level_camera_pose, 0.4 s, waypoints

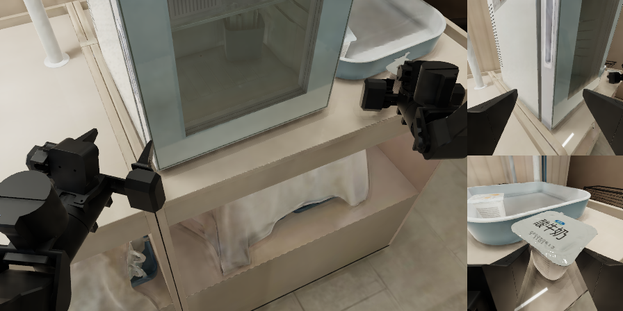R 355 579 668, 10 30 95, 99 -2 -10, 52. L -165 454 396, 28 4 96, 96 -2 -28, 86. Camera 615, 0 77 63, 100 0 0
R589645417510530595599498490052 L459614349528504596596498472086

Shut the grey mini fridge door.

R589647417510530595600498490048
